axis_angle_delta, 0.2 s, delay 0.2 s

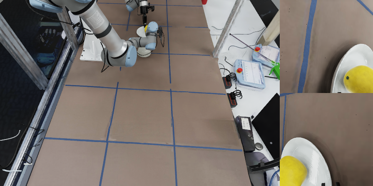R 417 162 28, -9 64 -77, 12 -76 -64, 21. L 384 338 22, 10 -64 -76, 12 -76 64, 21. Camera 406 -1126 986, -3 57 -82, 100 5 -1

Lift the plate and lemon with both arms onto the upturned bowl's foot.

right position: -0.3 0.4 -0.6; rotation: 0.16 0.93 0.33 0.1; gripper: 2.1
left position: 0.0 0.0 0.0; gripper: 2.1
